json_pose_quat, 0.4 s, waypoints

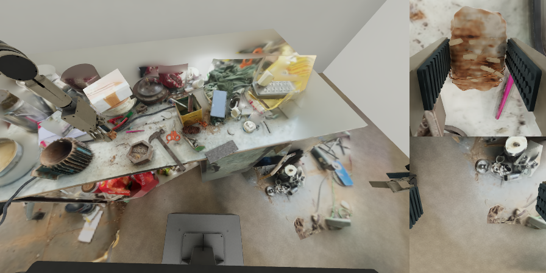R 398 -623 93, 16 7 -99, 36 -93 0, 76. L 563 416 77, 0 0 -100, 94 33 0, 39. Base. Head 0 62. Camera 303 2 572, 47 0 -88, 2 -100 1
{"right": {"position": [0.398, -0.623, 0.093], "rotation": [0.018, -0.980, -0.180, -0.084], "gripper": 0.076}, "left": {"position": [0.563, 0.416, 0.077], "rotation": [0.000, -0.577, -0.817, 0.001], "gripper": 0.039}, "base": [0.000, 0.000, 0.000], "head": [0.001, 1.082]}

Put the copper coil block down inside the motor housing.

{"right": {"rotation": [0.018, -0.980, -0.180, -0.085]}, "left": {"position": [0.536, 0.472, 0.125], "rotation": [-0.001, -0.576, -0.817, 0.001], "gripper": 0.000}, "base": [0.000, 0.000, 0.002]}
